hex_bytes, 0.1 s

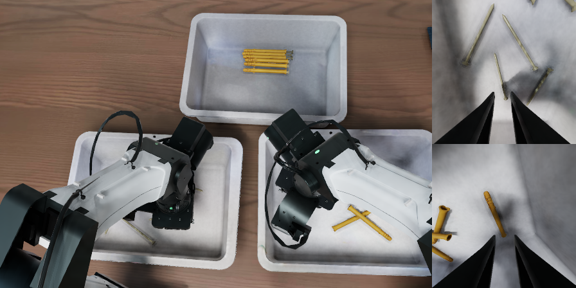R 84 828 252, -4 98 19, -89 -12 45, 29. L -152 839 212, -8 100 -2, 5 2 100, 25. Camera 873, -9 92 38, 100 10 0

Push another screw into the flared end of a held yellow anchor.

800805820800800800AD67FB801821800800800B8C
